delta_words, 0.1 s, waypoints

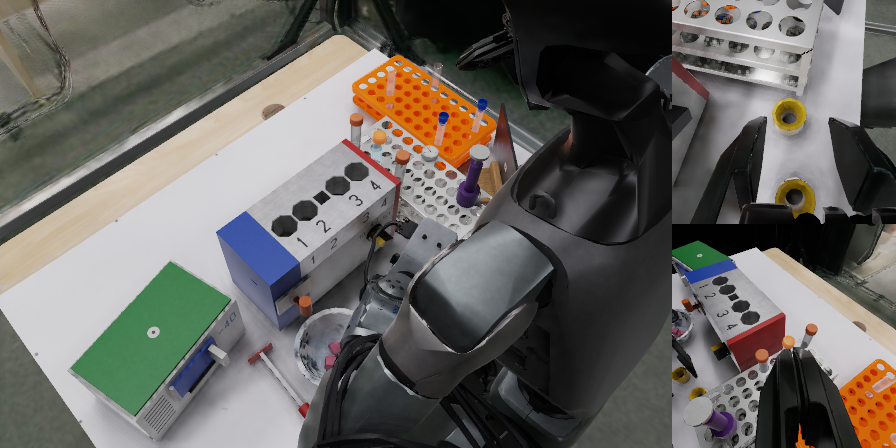R 166 514 586, -90 41 -13, -14 2 99, 0. L 132 712 388, 46 64 61, 80 -1 -60, 41. Camera 773, 0 84 55, 100 0 0

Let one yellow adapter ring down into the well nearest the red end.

R up 1 tipaway 0 L right 3 down 24 away 9 tipaway 0 open 1
